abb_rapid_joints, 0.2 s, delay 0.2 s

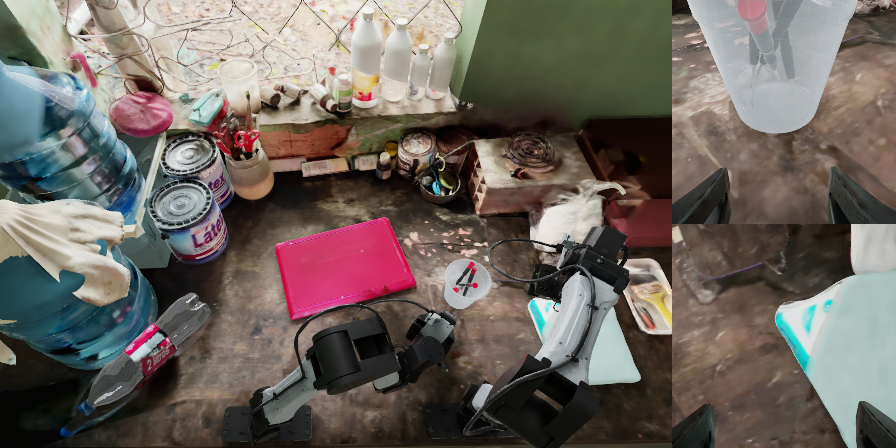R joints -39 76 71 -63 0 -15, 229 -414 203, 29 -23 -93, -42 -90 9, 70. L joints -72 126 46 59 -31 -11, 226 -201 39, 73 -61 -31, -64 -77 0, 52. Camera -115 49 984, 57 2 -82, -1 -100 -3
T_ROB_R: MoveAbsJ [-39.0,75.6,70.9,-63.3,-0.2,-14.8], vmax, fine, tool0;
T_ROB_R: g_MoveTo 69.6;
T_ROB_L: MoveAbsJ [-72.5,125.9,45.5,59.0,-30.9,-11.2], vmax, fine, tool0;
T_ROB_L: g_MoveTo 52.0;

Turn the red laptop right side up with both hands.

T_ROB_L: MoveAbsJ [-71.4,130.2,50.4,60.9,-30.9,-9.7], vmax, fine, tool0;
T_ROB_L: g_MoveTo 52.9;
